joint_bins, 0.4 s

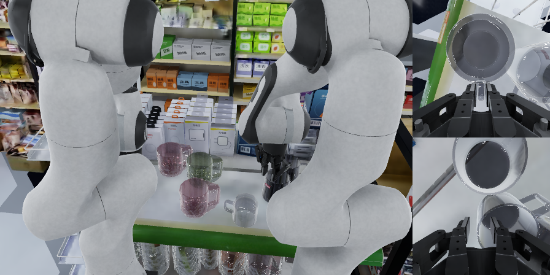R joints 9 6 2 -152 3 160 5, 421 -147 76, 3 3 -100, -68 -74 -4, 30. L joints 40 -12 -38 -171 -11 159 -141, 309 282 84, -3 6 -100, 94 34 -1, 13. Camera -472 -45 838, 81 10 -58, 12 -99 0

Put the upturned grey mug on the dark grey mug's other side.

129 128 127 128 127 129 129 1 127 127 129 128 127 127 130 95
